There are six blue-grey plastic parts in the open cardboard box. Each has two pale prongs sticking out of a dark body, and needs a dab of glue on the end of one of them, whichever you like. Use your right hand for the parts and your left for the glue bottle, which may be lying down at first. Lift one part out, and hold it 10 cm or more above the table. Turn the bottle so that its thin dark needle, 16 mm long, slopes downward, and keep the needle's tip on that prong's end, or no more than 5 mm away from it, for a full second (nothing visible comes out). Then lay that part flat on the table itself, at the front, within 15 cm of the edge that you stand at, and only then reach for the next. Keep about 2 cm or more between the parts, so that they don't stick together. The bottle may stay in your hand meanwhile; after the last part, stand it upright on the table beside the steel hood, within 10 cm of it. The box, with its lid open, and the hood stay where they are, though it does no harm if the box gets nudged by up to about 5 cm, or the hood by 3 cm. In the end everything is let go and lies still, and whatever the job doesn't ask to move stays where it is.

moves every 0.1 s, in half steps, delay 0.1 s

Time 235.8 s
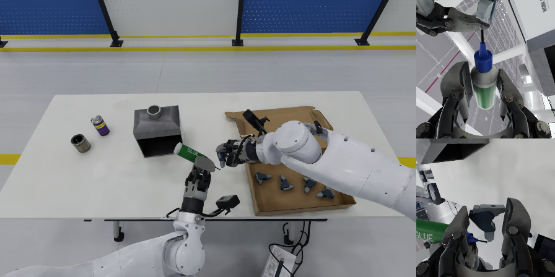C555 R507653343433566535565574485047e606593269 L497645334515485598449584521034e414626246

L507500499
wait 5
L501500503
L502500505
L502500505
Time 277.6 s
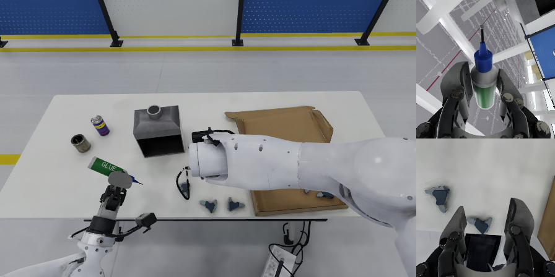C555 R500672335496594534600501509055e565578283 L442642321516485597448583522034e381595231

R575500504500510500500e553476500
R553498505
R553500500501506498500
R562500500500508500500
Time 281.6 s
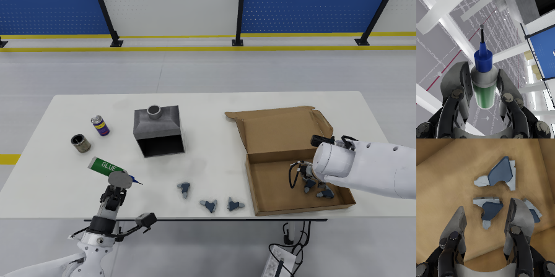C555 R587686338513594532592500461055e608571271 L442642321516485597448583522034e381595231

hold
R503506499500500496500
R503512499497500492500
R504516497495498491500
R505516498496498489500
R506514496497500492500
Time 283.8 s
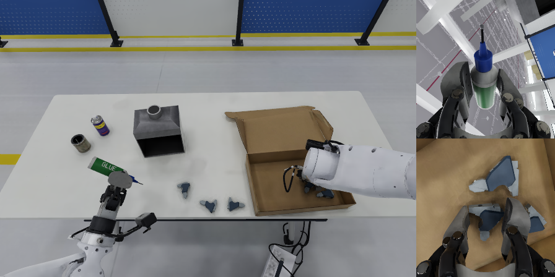C555 R588692337520593529592492462046e602573275 L442642321516485597448583522034e381595231

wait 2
R494478499500498504490
R486454498501498507490
R473436501503498512490
R462434500503496517490
R470454504501496512490
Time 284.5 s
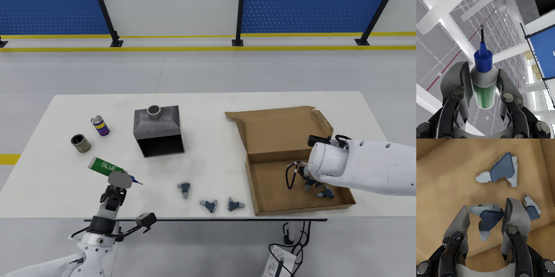C555 R584684337514594530593498463046e606568273 L442642321516485597448583522034e381595231

R463460505502496514490
R447458504502496519490
R447456504502496519490
R440464505504496520490 L515500500
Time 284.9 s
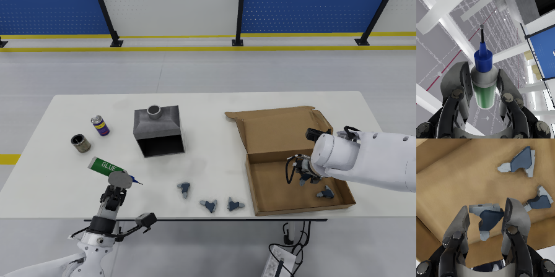C555 R576675337503595532593508465046e609563270 L442642321516485597448583522034e381595231

R433472506503496521490 L530500503
R429474506503494521490 L538498504
R426474507504494524490 L541496506
R424476507504494524490e509518495 L547494509
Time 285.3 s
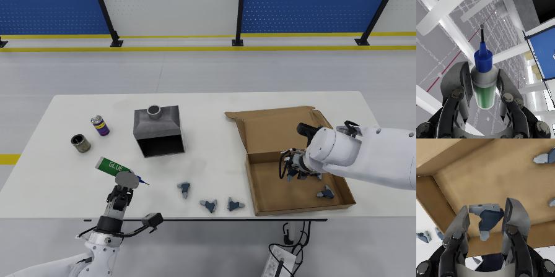C555 R564670338488593534592523469046e610562269 L447643322516485598448582521034e382598233

R427480506502494523490e508522497 L550492510
R425480505502494525490 L550490512
R424478507504494524490 L552488511
R429480506503496521490 L552488511
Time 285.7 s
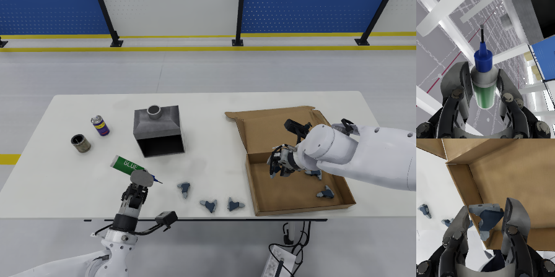C555 R549666339471589535588539474046e611565269 L457643323517486598447582521034e386602237

R425480505502494523490 L554490512
R424478507504494524490 L552490511
R429478506502496523490e496530505 L550492512
R427480506502494523490e495534506 L549492514
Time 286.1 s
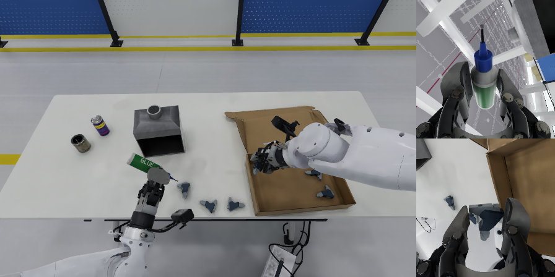C555 R535662340456582536582553478046e609568270 L468642324517486598448583521034e391607241

R424478507504494524490 L551492515
R426480507504496524490 L551490513
R426478507502496523490 L551490513
R428480508503494521490 L551492513
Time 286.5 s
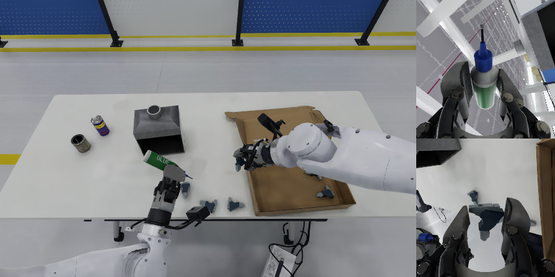C555 R520657341442573536573566482046e607573272 L478642326517486597448583521034e398612245

R427478506503494521490 L549492514
R457488502500498513490e489526504 L552494516
R486496502e500518500 L551496519
L544498518
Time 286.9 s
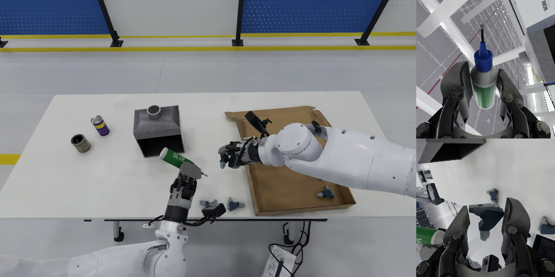C555 R509655342433566535565574485046e604577274 L489642328517486597448583521034e405617249

L523496513
L516500514
L517502517
L518502517
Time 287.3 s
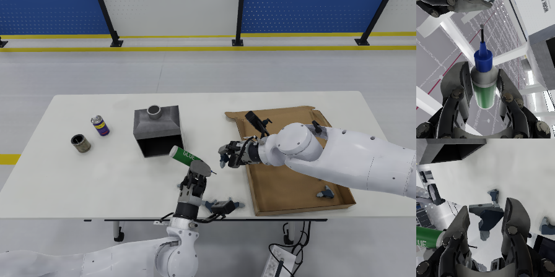C555 R509654342433565535565575485046e604578273 L495643330517485597448583521034e410619251

L513500515
L512500512
L512500512
L512500512
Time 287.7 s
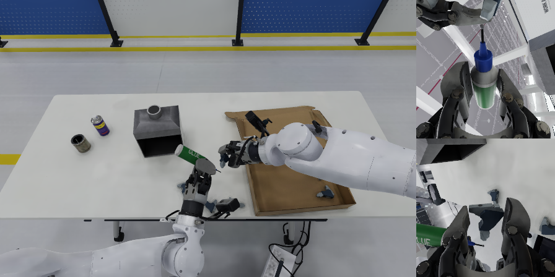C555 R509654343433565535565575485046e604578273 L498644332517485597448583522034e414621253

L509500513
L507498510
L503496508
L499494506
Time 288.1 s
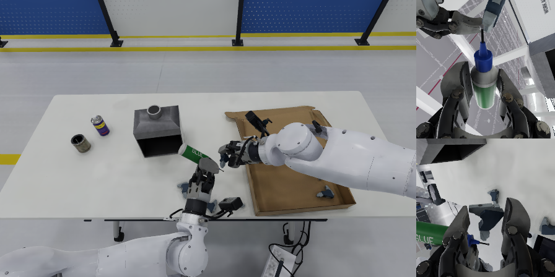C555 R509654343433565535565575485046e604578273 L500645333517485597448583522034e416622253

L500494504
L498494504
L498494504
L498494504
L499496502
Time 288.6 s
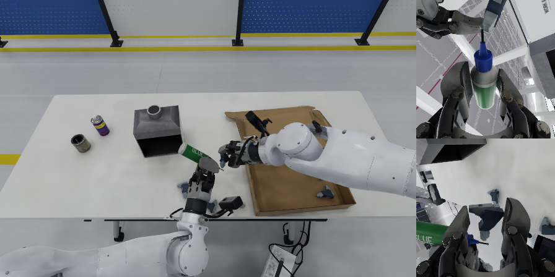C555 R509654343433565535565575485046e604578273 L500645334517485597448583522034e416622253

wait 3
L498498504
L495498506
L495498506
L497500505
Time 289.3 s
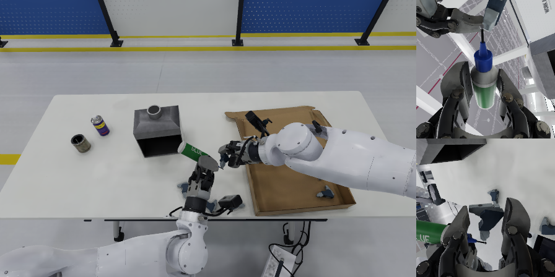C555 R509654343433565535565575485046e604578273 L499644334517485597448583522034e415621254

L498500504
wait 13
R492514498501496489490 L476490489500508500490
R486528498504494478490 L452478475497516501490
R482526496503494479490 L452478471497518501490
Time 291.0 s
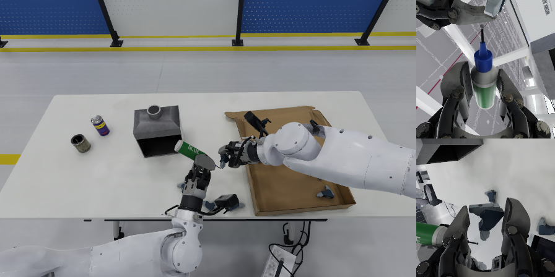C555 R509656342436569535569571486046e602578274 L495643334520485597449583523034e411619253

R486526498503494479490 L462490458497520501490
R487530500503494475490 L460502448496520503490
R481532498503492475490 L454508443496520503490
R483532499505494476490 L453508440496522503490e442442473
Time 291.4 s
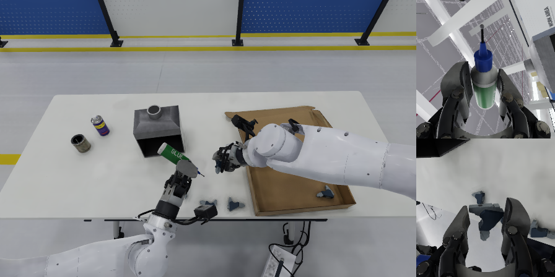C555 R505662342446578533580559491046e594577278 L485640326532486594452583529034e396609247

R487532500503494475490 L452508442496522503490e446438473
R483532499503492475490 L454508443496520503490
R485530500503494475490e450510512 L452510442495520502490
R486532498503494475490e449514509 L451510444495520502490
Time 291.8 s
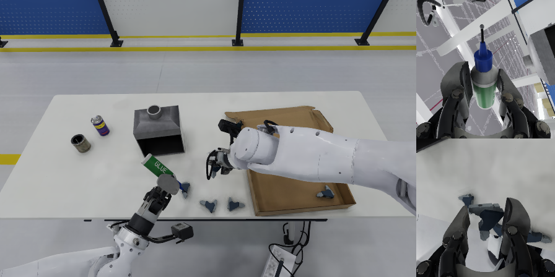C555 R502669341460586533590544496046e583576282 L475641315546487588456583535034e386598240

R479532497502494477490 L448508445496520505490
R477540498505492471490 L470508464496512503490
R479550497505490465490 L491508487
R478554494503490464490 L505504494
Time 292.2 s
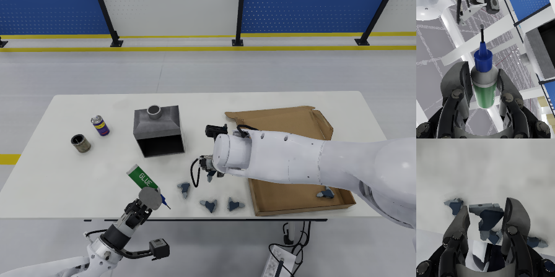C555 R498676341476591533597525502046e570579283 L467642308555490583458582538034e380590233

R481550498504492469490 L503504495
R488540501504496478490 L503504495
R494534504502496481490 L503504495
R496528503502496486490 L503502495
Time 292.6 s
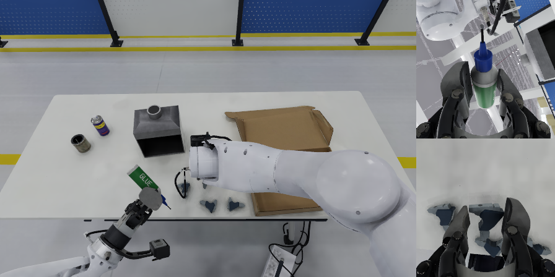C555 R494685340492594534600506507046e554583281 L467642307555490583458583538034e380590233

R495524502503498488490 L502502496
R497520501501498489490 Le503494512
R496518500500498491490 Le502494514
R496514503502498492490
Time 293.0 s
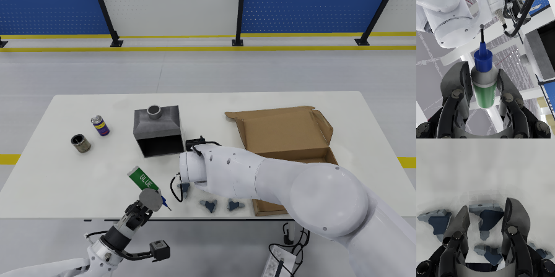C555 R493689340499594534600498509046e546587279 L468642307555490583458583538034e380590234

R497514501502498492490
R496514500501498494490
R497512501503498495490
R500506500
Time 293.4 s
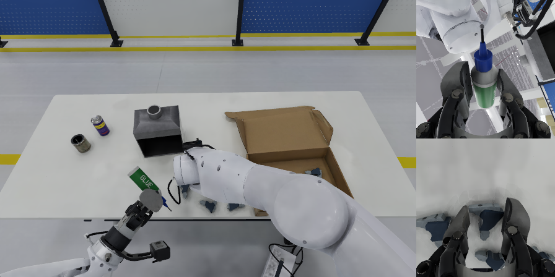C555 R492692340503594535599493510046e541590276 L468642307556490583459583538034e380590234

hold
hold
hold
hold
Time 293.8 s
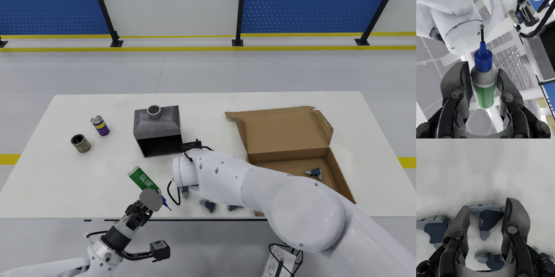C555 R492692340504593536599492510046e540591275 L468642307556490583459583538034e380589235

R500502500500500500514
R500502500500500500511
R500502500500500500509
hold
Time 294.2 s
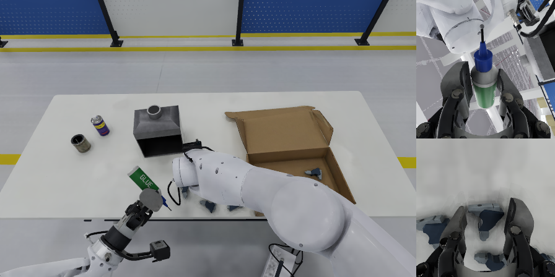C555 R492693340504593536599492511054e540590276 L468642307556490583459583538034e380589235

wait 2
R500474500498494499500
R502448501496488498500
R515426505495480497500
R525418503493476497500
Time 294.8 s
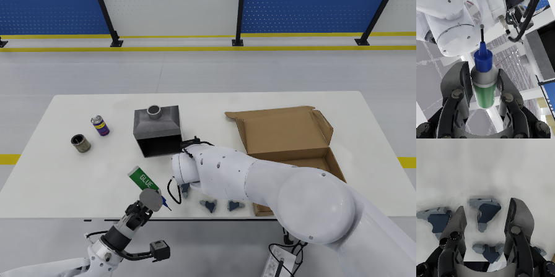C555 R492687339502594534598491517055e543584278 L468642307556490583459583538034e380589235

R555424506493472497500
R577436505493470497500e587430521
R588462506494476495500e585456515
R572484498493482497500
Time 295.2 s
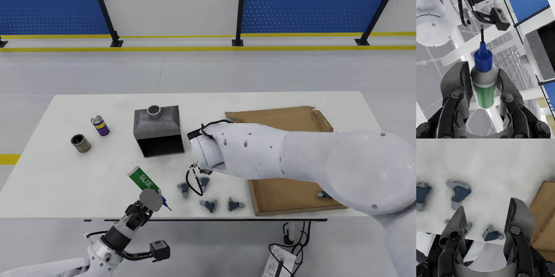C555 R505673341499596529593490536055e556570283 L468642307556490583459583538034e380589235

R566494495495482497500
R550496501496490498500
R552498502496492498500
R559500501496486498500
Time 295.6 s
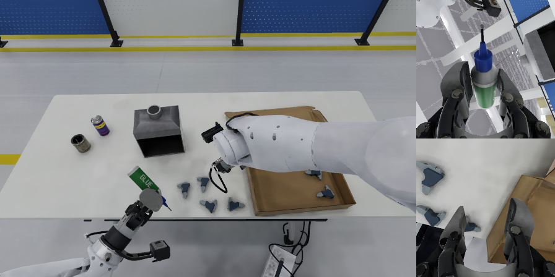C555 R516672341497597526588490546055e566565283 L468642307556490583459583538034e380589235

R582498505495486496500
R552498502497490496500e541498497
R550498501497490496500e541500497
R556500498496488500500
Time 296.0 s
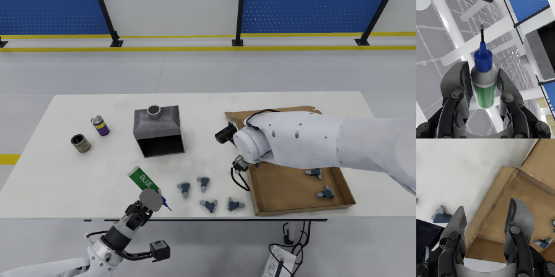C555 R529672342497597523583489555055e574563283 L468642307556490583459583538034e380589235

R574500501495486497500
R551498504496490498500
R549498503496490498500
R563498503496486498500
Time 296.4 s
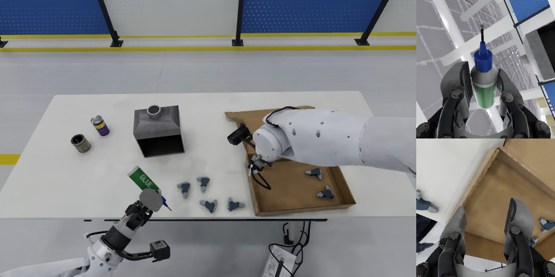C555 R539672341496598519578491562055e582562282 L468642307556490583459583538034e380589235

R582500505497486496500
R552500502499492497500e533502491
R549498503496492498500e533506491
R557500500496486500500
